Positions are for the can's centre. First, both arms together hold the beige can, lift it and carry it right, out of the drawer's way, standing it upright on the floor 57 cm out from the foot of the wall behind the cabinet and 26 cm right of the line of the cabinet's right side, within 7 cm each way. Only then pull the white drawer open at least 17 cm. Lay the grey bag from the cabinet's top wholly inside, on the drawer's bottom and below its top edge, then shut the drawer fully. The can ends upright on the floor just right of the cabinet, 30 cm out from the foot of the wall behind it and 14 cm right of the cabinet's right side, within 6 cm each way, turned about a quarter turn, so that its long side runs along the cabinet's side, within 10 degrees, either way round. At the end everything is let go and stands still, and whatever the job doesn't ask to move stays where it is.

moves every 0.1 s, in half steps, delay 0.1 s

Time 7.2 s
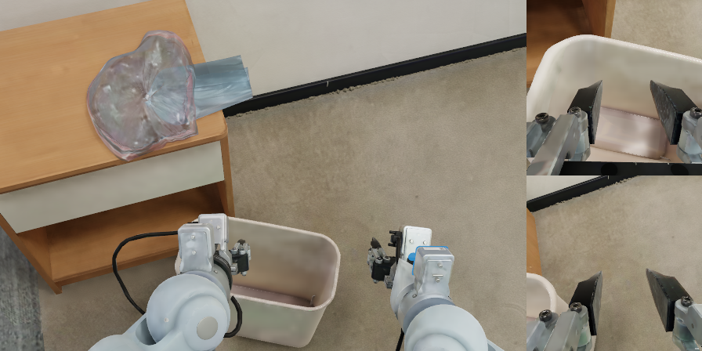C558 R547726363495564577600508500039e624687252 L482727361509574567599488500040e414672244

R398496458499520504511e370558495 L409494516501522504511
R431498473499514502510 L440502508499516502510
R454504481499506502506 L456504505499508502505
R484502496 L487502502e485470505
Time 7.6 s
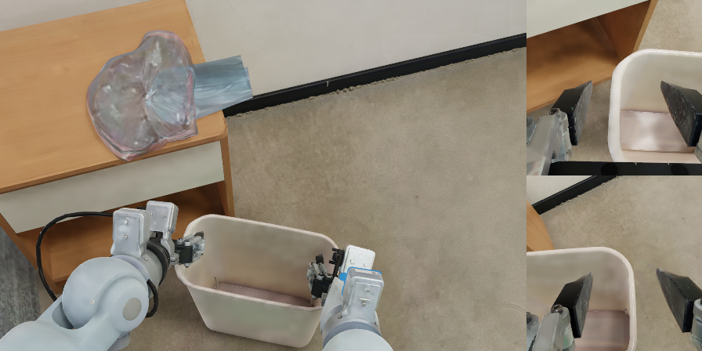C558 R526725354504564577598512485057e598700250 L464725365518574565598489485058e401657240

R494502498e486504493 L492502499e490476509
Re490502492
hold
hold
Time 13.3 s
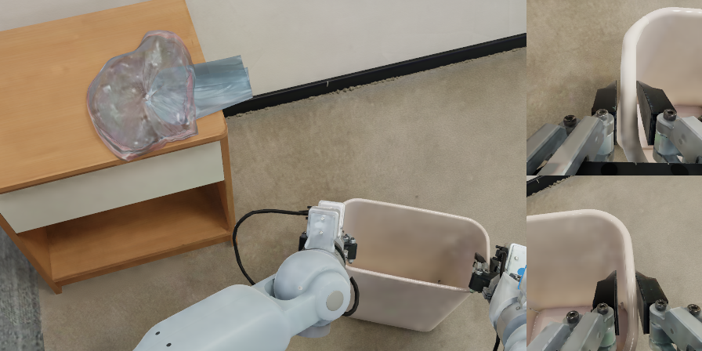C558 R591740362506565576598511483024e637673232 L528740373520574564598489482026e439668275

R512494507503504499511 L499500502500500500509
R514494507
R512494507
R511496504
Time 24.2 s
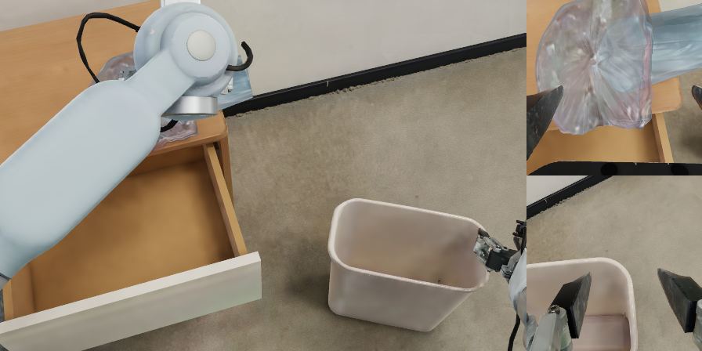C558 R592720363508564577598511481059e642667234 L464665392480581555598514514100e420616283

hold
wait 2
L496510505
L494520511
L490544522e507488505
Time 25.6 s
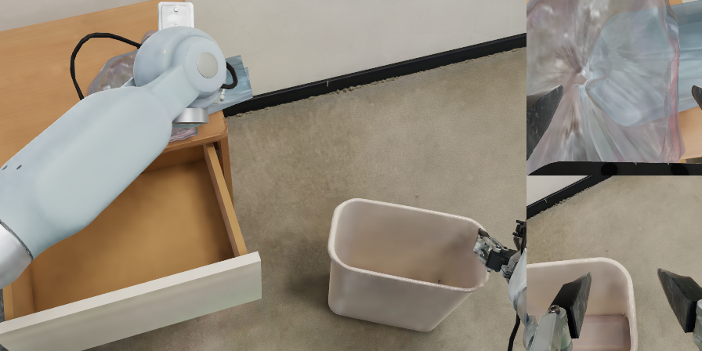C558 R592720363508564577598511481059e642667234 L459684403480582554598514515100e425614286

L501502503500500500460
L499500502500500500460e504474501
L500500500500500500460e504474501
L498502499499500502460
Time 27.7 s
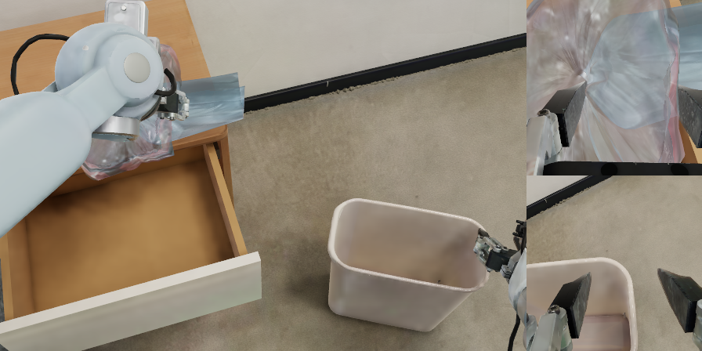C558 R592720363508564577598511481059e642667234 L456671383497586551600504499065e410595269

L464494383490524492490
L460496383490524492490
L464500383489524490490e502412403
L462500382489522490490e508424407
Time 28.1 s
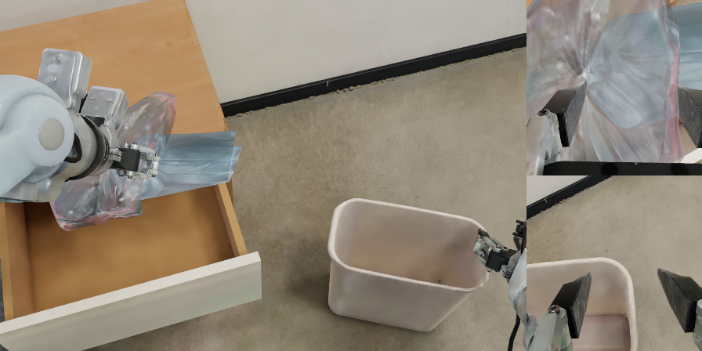C558 R592720363508564577598511481059e642667234 L452671359514589544598494480065e405576248

L461498396490518492490
L467498409492516493490
L482500438494512493490e504476455
L487500461497506497490e513474475
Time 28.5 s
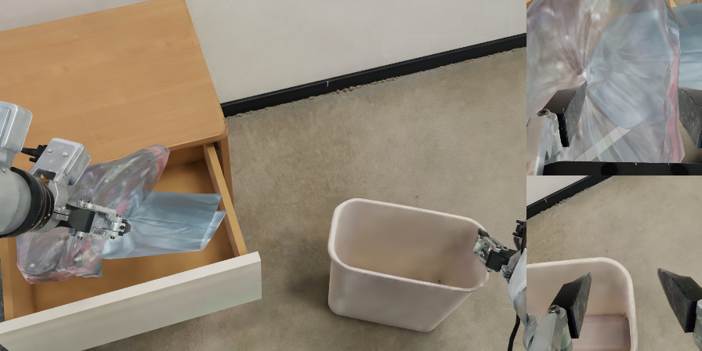C558 R592720363508564577598511481059e642667234 L447670340525590535594486468065e404567233

L491498484
L495498496
hold
hold
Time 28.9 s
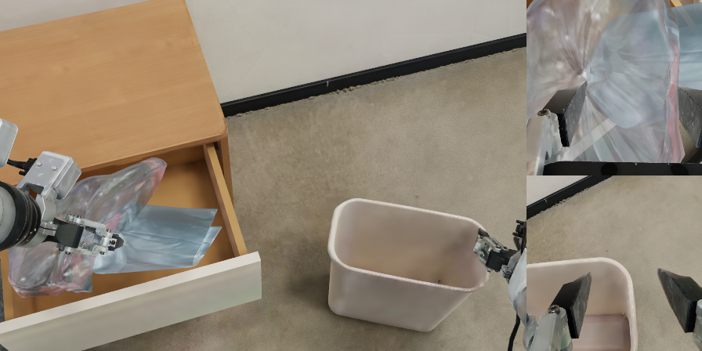C558 R592720363508564577598511481059e642667234 L445670335528590533593484466065e406564231

hold
L497508503
L497518508
L493542512499502497490e520490539
L491560520e524490556
L482568521
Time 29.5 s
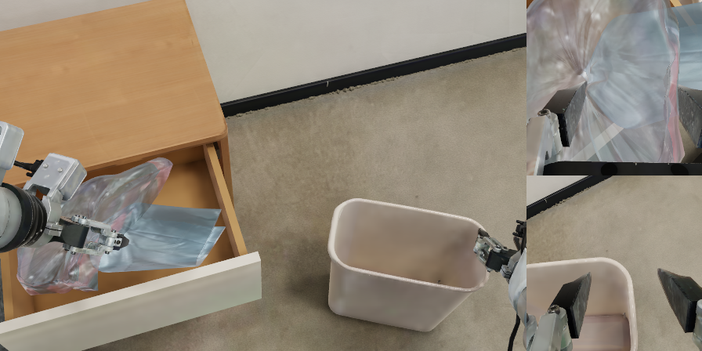C558 R592720363508564577598511481059e642667234 L446676338530589534592483464065e408564235

L485566524496500499490
L483558534e517516564
L485552541e525512567
L480550542
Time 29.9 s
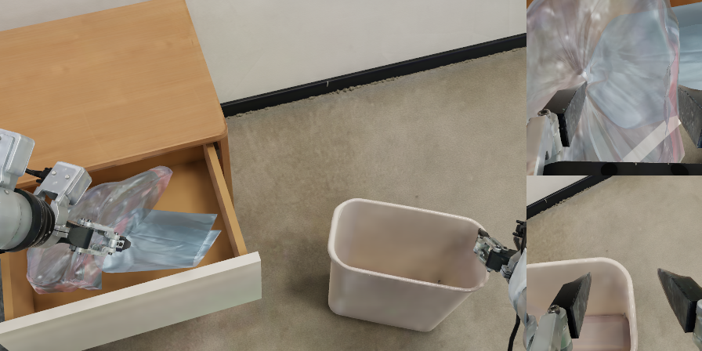C558 R592720363508564577598511481059e642667234 L444688344531590532591482464065e410566247

L479552539
L486550531505500504490
L494548523508500507490
L499548508512500509490
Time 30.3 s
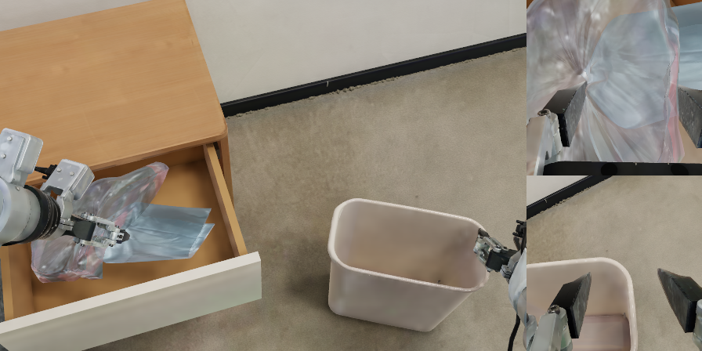C558 R592720363508564577598511481059e642667234 L440698351528590534592485464065e412571256

L504548499516502510490
L506550489516502510490
L507550488514502509490
L507546488512502509490
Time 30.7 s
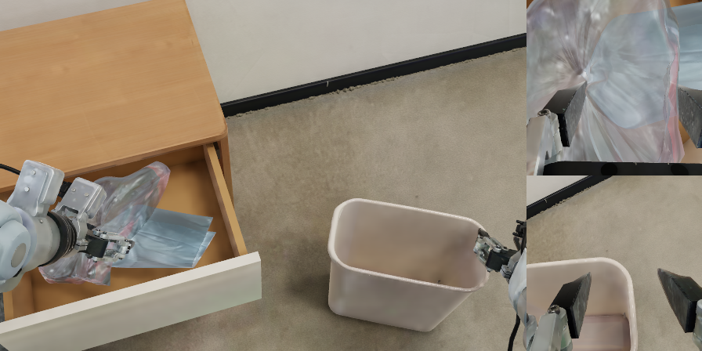C558 R592720363508564577598511481059e642667234 L440707352522587545592497462065e410575258

L504542489512500509490
L503530491509500505490
L503520491
L499508497
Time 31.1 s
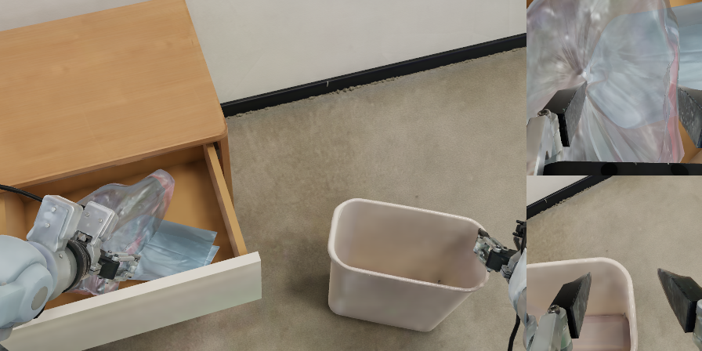C558 R592720363508564577598511481059e642667234 L441714351518584551592504461065e409579259

L496504499e491508495
L496504499e491508495
hold
hold
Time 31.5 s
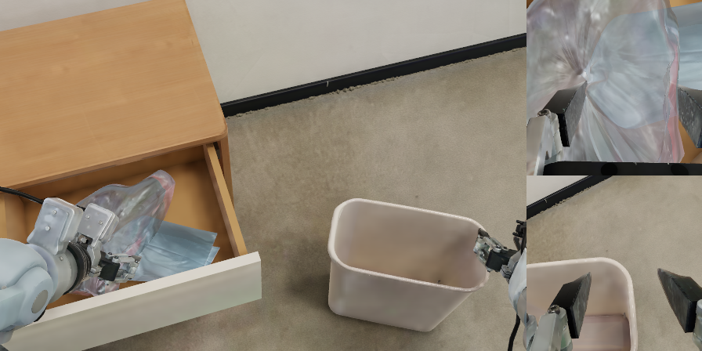C558 R592720363508564577598511481059e642667234 L441714351518584551592504461065e408580259

hold
L498502499
hold
L498498499502500501524
L498494499502500501524
L501456498500500500520
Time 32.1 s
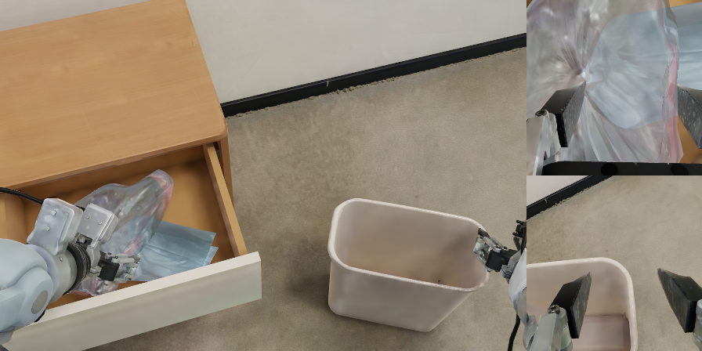C558 R592720363508564577598511481059e642667234 L441714351518584552592504461074e408579258

L501416503500500500506
L504398495
L506404479e486458422
L506422436e472470396
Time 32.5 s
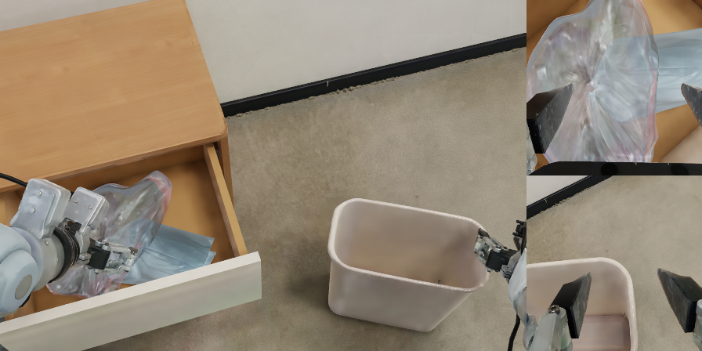C558 R592720363508564577598511481059e642667234 L440700349517584551592505462087e408572249

L510432408
L512454419
L511470447
L504484476
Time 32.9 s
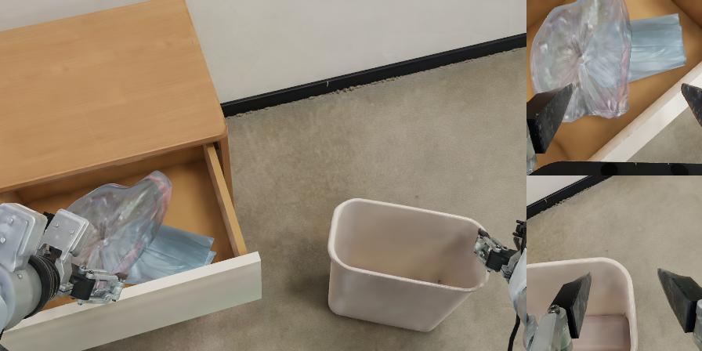C558 R592720363508564577598511481059e642667234 L441689334518584551592504461087e404567231

L503494492e493504485
Le494506493
L503496503
L501496503
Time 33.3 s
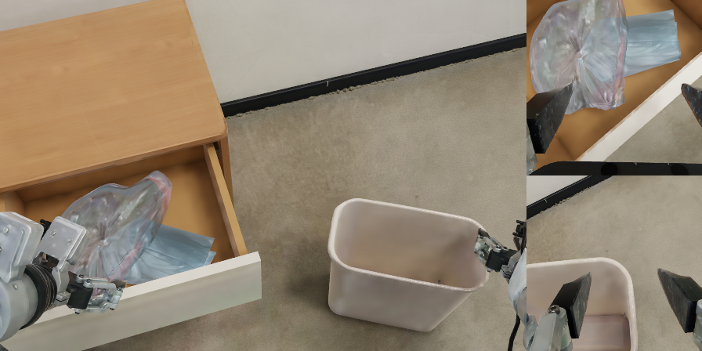C558 R592720363508564577598511481059e642667234 L441688332518584551592504461087e403567227

L501496503
L502496501
hold
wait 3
L504502489503496499490
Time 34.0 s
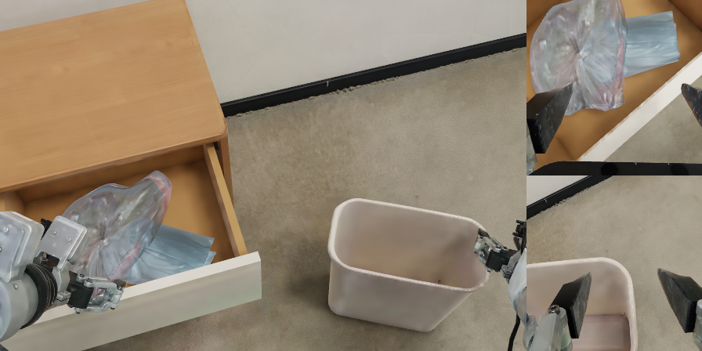C558 R592720363508564577598511481059e642667234 L442687332518584551592504461087e402568226

L508502477506492496490
L520508446510486491464
L527510425515478488469
L534528423516482487460
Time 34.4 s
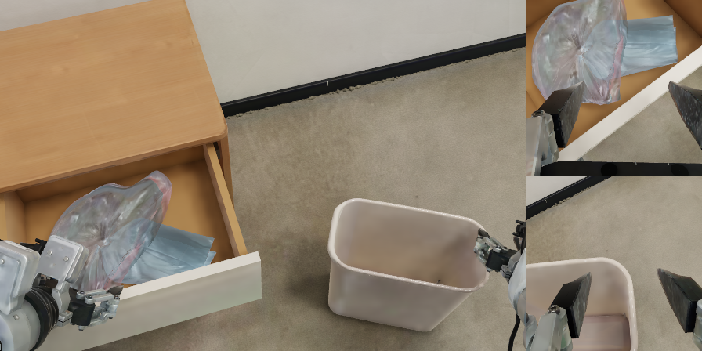C558 R592720363508564577598511481059e642667234 L443687326515579559595504470061e399572218

L534542436515486488470e464578440
L519568464512492491465e463582484
L518584485512498491478
L500574506508498495481
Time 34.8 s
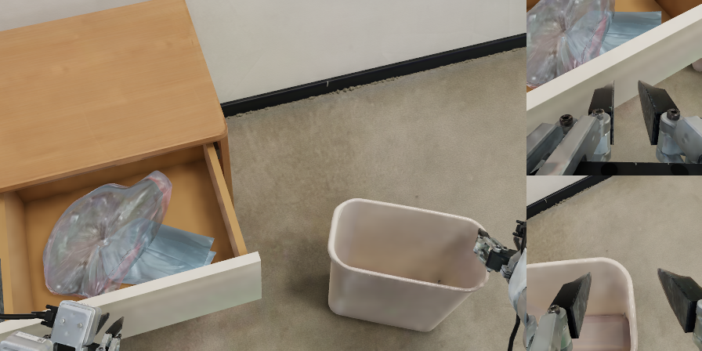C558 R592720363508564577598511481059e642667234 L448694317515571569597501477020e393585209

L494556517503498497490
L486526539
L481512551
L475500574
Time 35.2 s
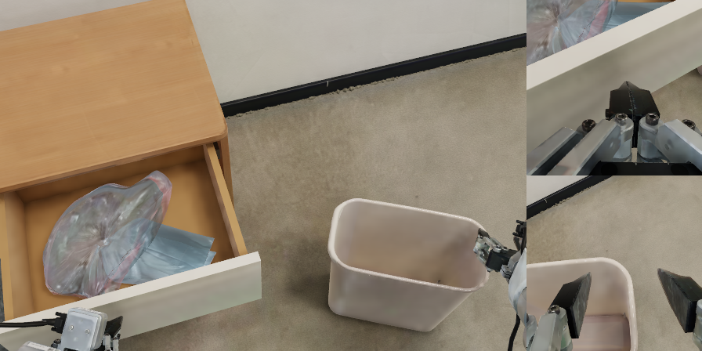C558 R592720363508564577598511481059e642667234 L447705322516568572598500478000e390592220

L467498590
L458494608e507510558
L457494612e507516556
L456494614
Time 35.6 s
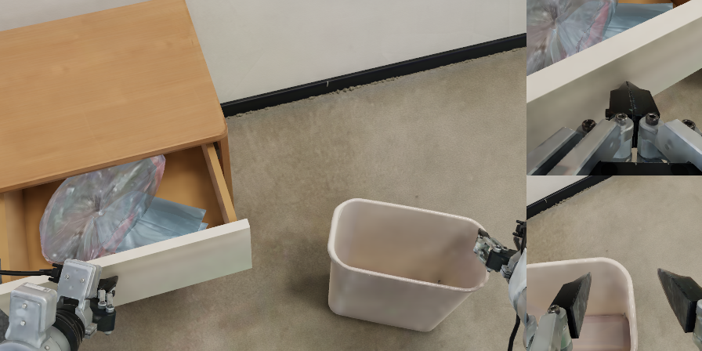C558 R592720363508564577598511481059e642667234 L442706339517568571597499478000e392592231

L456494614
L456494614
L455494611e514526556
L460494598e511530546
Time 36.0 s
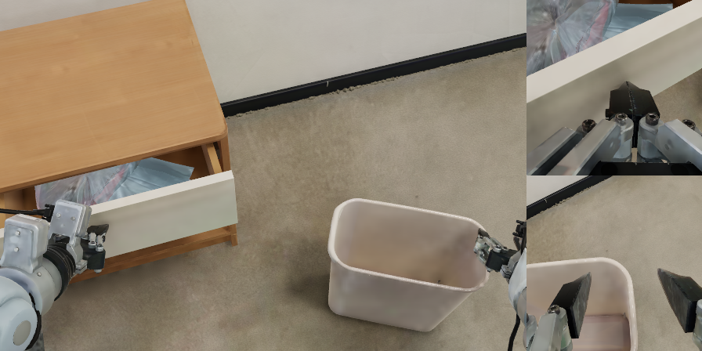C558 R592720363508564577598511481059e642667234 L436706360517568571597499477000e395593244

L465494585
L473496562
L478496547
L484498532
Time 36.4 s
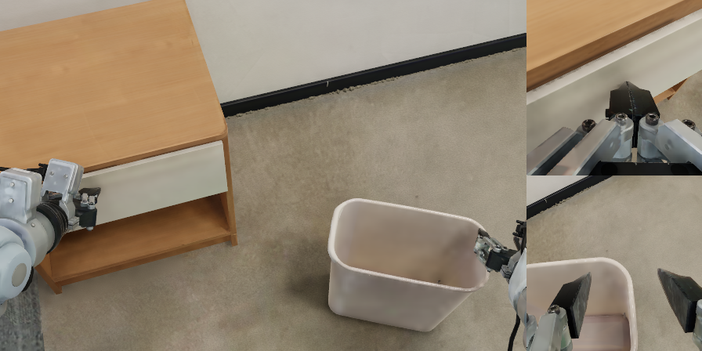C558 R592720363508564577598511481059e642667234 L431705374517567572598500478000e398597252

L486498527
L489498519
L491498514
L495498509
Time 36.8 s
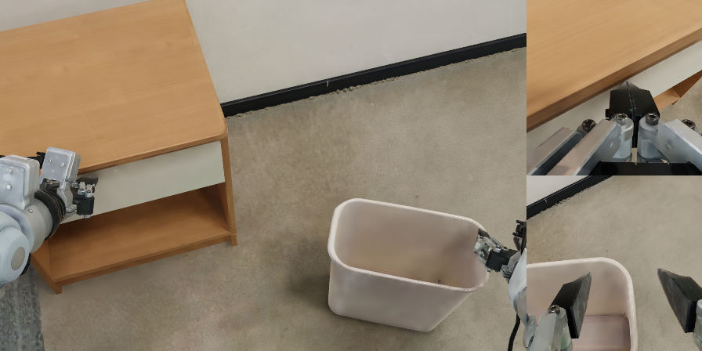C558 R592720363508564577598511481059e642667234 L429705379516567572598500478000e399598255

L496498505
L497498503e497508497
L497498503
L497498503
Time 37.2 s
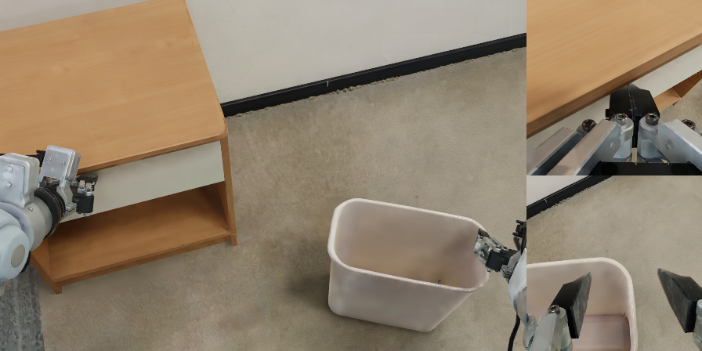C558 R592720363508564577598511481059e642667234 L429705379516567572598500478000e399599255

L497500503
L497500503
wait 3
R492502504499490497500 L502498490
R485502507499480497500 L501498479
R471504515499460497500 L509500452501500498514
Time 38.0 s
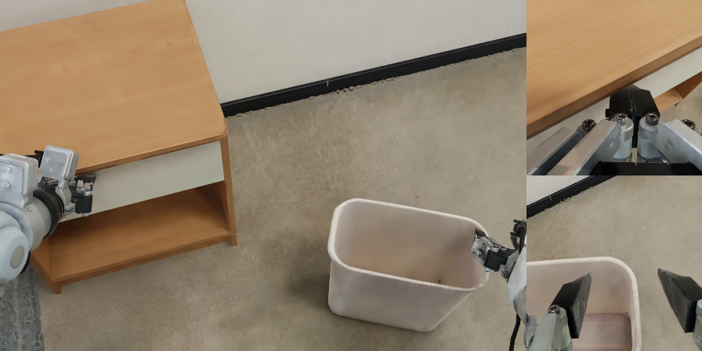C558 R590720364504564577599510486059e644665235 L428705379515567573598501479000e398599253

R460508522499446497500 L515504429501500498508
R463510527499440496500 L512504415503498497535
R462512529500436494500 L510496414505496498529
R464512529500436494500 L506496413506496496540e468520407
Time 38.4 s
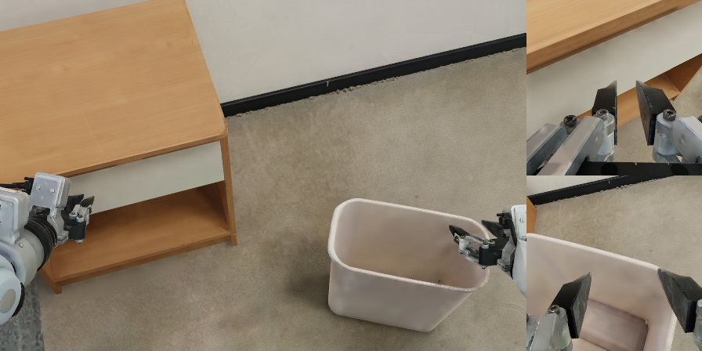C558 R579721368472564572595510528059e652651244 L427703367513564576598501482024e394598243

R463512531499436496500 L510494414508496495537e470528402
R462510533500436494500 L507496424507494494540
R464510536500438494500 L513496430504498495536
R465508536500440494500 L511496453503498497531
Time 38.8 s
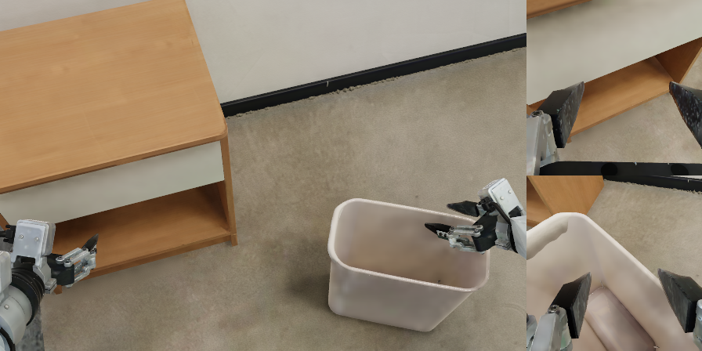C558 R567722373442564550571508570059e656638265 L426701352511559580599501486076e389602226

R487506529501464496500 L511502474501500498518
R472500535500462500500 L513502481501502498508e497512480
R459504525501450498496 L507502486
R458494544502454501500 L510506491
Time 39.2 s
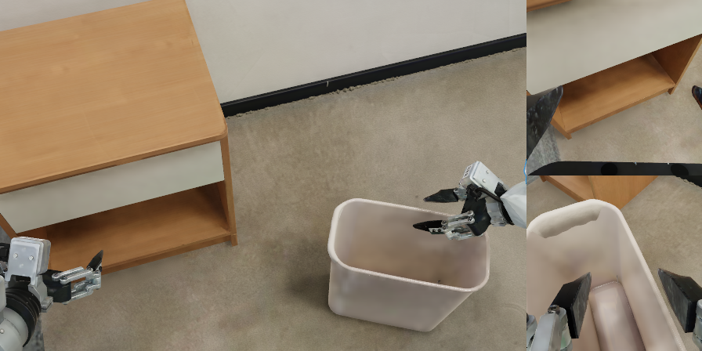C558 R561725375430567526540507591058e651644279 L426700347510557581599501487100e388604219

R472492537502468501500 L510502495
R481492529502482501500 L510504495
R493496512500492500500 L510504495
R496498505 L510504495
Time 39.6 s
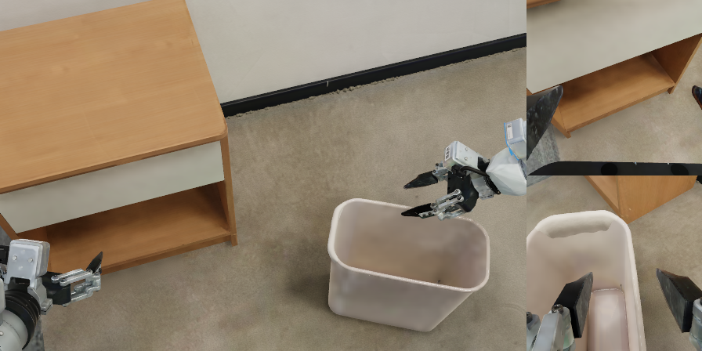C558 R556724381427567511520506598056e642654289 L426700346510557581599500488100e387604218

L508504496
L505502498
L503502497
hold
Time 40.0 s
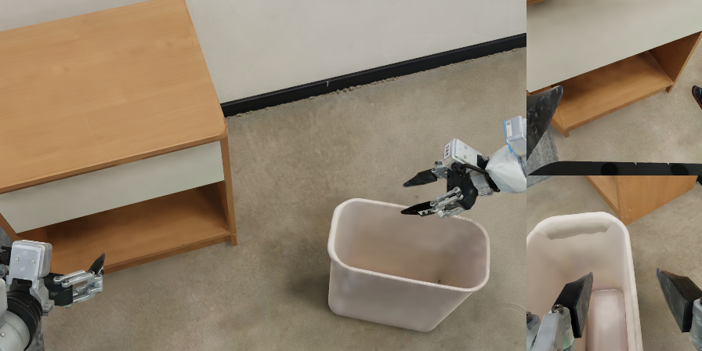C558 R556724381427567511520506598056e641654290 L427701346511558581599500487100e387604218

hold
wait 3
R499510502
R499518502
R499540502500500500489
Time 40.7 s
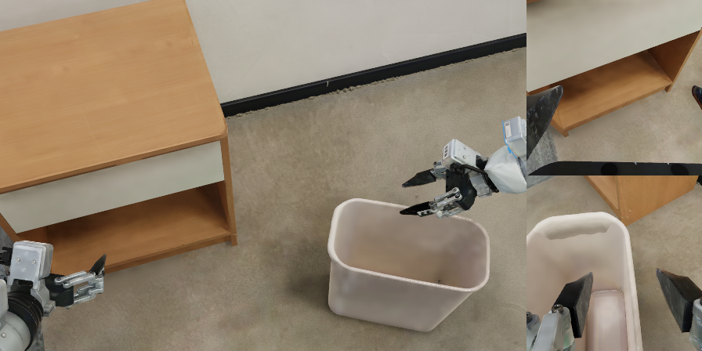C558 R556725381426567510519506598056e640655290 L427701346511558581599500487100e387604218

R501556504500498500489
R501562504500500500487
R501556504500500500492
R502538505501500498493
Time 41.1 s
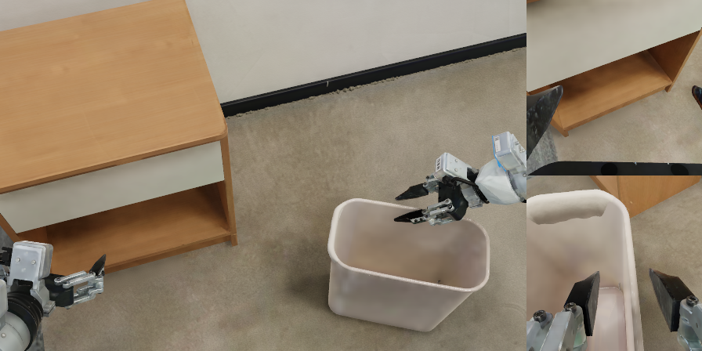C558 R555735381426566510518506598042e637660291 L427701346511558581599500487100e387604218

R503522503
R503508503500500500461
R501506503500500500462
R500502500500500500475
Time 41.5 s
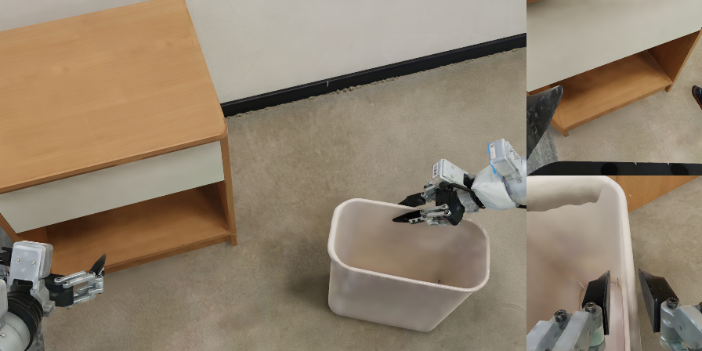C558 R555739382426567510518506598016e635662292 L427701346511558581599500487100e387604218

R500502500500500500494
R502502501500500500494
R502500501500500500494
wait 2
R500490500
R500480500
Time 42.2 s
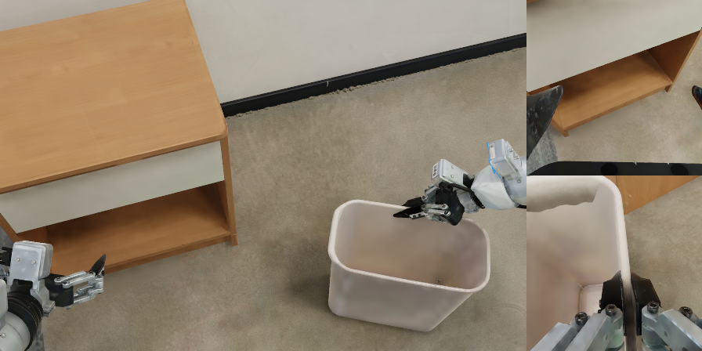C558 R555739382426567510518506598007e635662292 L427701346511558581599500487100e387604218

R495452513500512500494
R490432528500522500494
R476442549502538501494
R465466560502552501494
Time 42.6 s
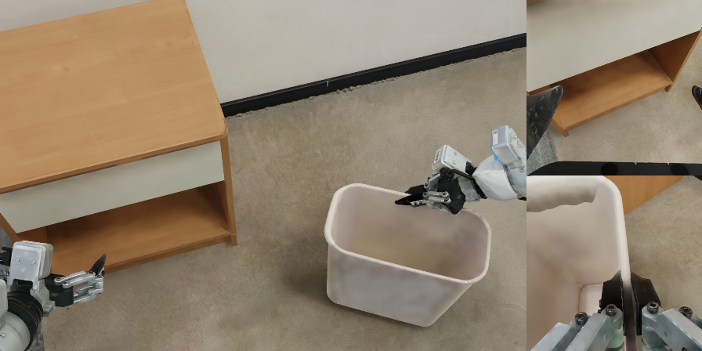C558 R555732385428567515527507596007e638659291 L427701346511558581599500487100e387604218

R459486555502554501494
R454488556501552503494
R453488559501554503494
R451486565503554503494
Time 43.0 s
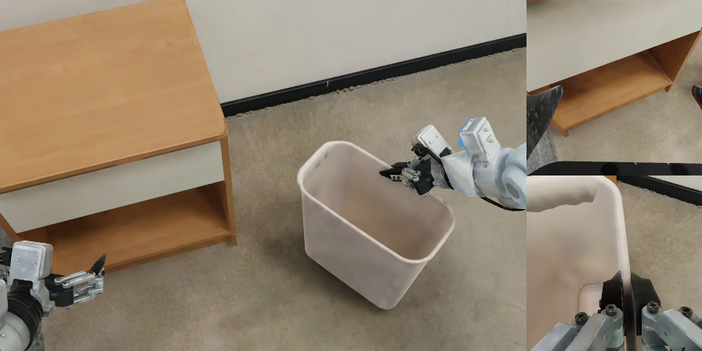C558 R549730401444568547567505574007e633668287 L427701346511558581599500487100e387604218

R433486571502550505494e431542538
R425486583501546503494e423518570
R421490595503540499494
R411498591502538501494
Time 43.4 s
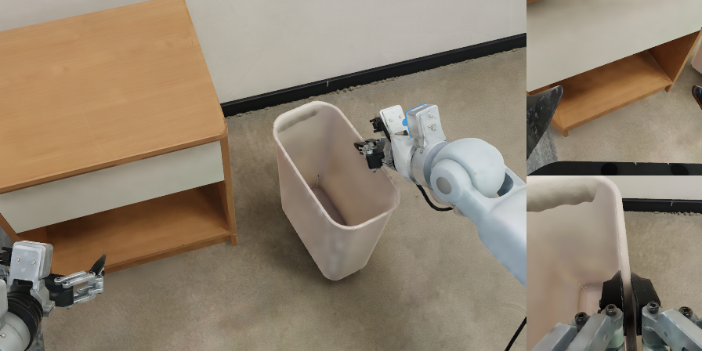C558 R537729416464568565590505544007e618678294 L427701346511558581599500487100e387604218

R427518571501524503494
R447532557501510503494e438486552
R485542535e480478537
R501534515
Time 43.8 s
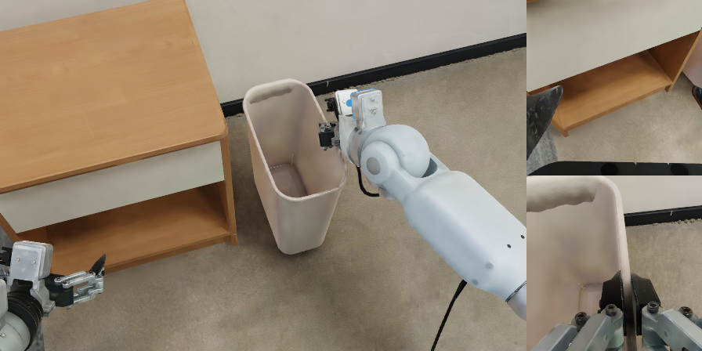C558 R524733428473567569595507531007e599682303 L427701346511558581599500487100e387604218

R501520504
R499510504
R495500502e507488511
R497496503e509486512
